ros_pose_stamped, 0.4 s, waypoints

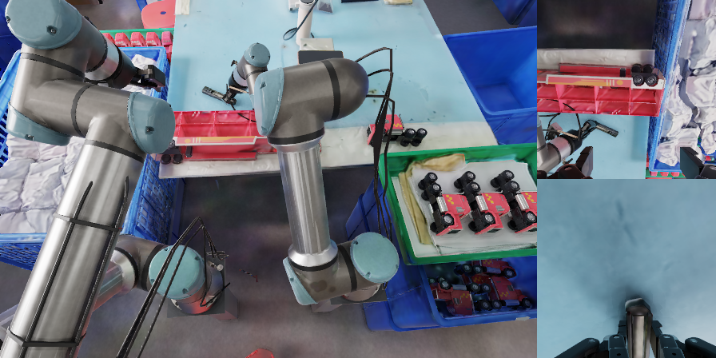R 697 131 19, 28 41 -87, -83 56 0, 27. L 368 287 414, 48 -1 -88, 1 100 0, 87. Camera -163 25 930, 47 -3 -88, -7 -100 -1
right_pose: {position: {x: 0.6965, y: 0.1306, z: 0.0190}, orientation: {x: -0.453, y: 0.854, z: 0.118, w: 0.227}}
right_gripper: {position: 0.0272}
left_pose: {position: {x: 0.3684, y: 0.2868, z: 0.4141}, orientation: {x: 0.006, y: 0.969, z: -0.003, w: 0.246}}
left_gripper: {position: 0.0871}

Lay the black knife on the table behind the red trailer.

right_pose: {position: {x: 0.6957, y: 0.1298, z: 0.0150}, orientation: {x: -0.452, y: 0.855, z: 0.119, w: 0.225}}
right_gripper: {position: 0.0071}
